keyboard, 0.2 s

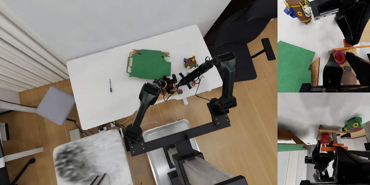R 313 1167 298, -70 58 -43, 52 -1 -85, 0. L 266 1191 313, 59 79 17, 24 3 -97, 39. Camera 1255, 0 98 21, 100 0 0

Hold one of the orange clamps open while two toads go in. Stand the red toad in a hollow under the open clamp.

L> a1 f1 x6
